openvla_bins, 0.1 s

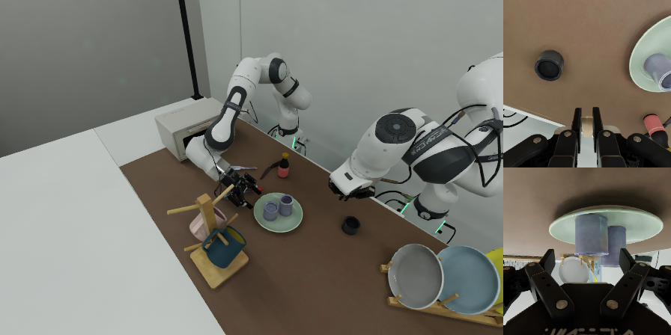R 18 134 917, 75 65 10, 43 -59 68, 81. L 298 94 734, 6 49 87, -96 -22 19, 14. Camera 787, 0 -75 -66

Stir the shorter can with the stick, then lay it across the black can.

128 128 128 128 128 128 237 138 145 138 141 131 123 1
